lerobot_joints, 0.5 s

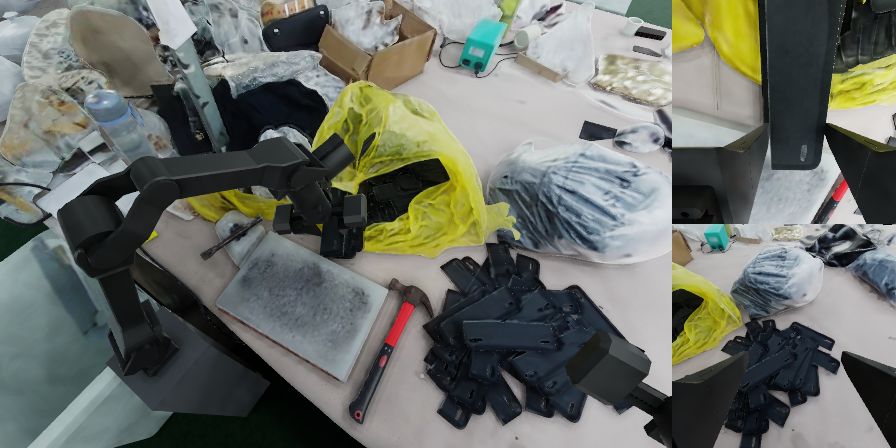R joints 0 69 74 -44 -1 0, 350 -306 290, 77 1 -63, 2 -100 0, 86. L joints -17 110 83 -49 9 -50, 386 164 77, 19 -23 -96, 50 -82 29, 49. Camera 106 -46 681, 43 30 -85, 57 -82 0
{"right_j1.pos": 0.3, "right_j2.pos": 69.0, "right_j3.pos": 73.6, "right_j4.pos": -43.9, "right_j5.pos": -0.5, "right_j6.pos": -0.2, "right_grip.pos": 100, "left_j1.pos": -16.9, "left_j2.pos": 109.5, "left_j3.pos": 82.7, "left_j4.pos": -48.8, "left_j5.pos": 9.4, "left_j6.pos": -49.8, "left_grip.pos": 57}

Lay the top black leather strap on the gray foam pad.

{"right_j1.pos": 0.3, "right_j2.pos": 69.0, "right_j3.pos": 73.6, "right_j4.pos": -43.9, "right_j5.pos": -0.5, "right_j6.pos": -0.2, "right_grip.pos": 100, "left_j1.pos": -25.6, "left_j2.pos": 107.9, "left_j3.pos": 79.1, "left_j4.pos": -49.5, "left_j5.pos": 5.9, "left_j6.pos": -51.4, "left_grip.pos": 51}
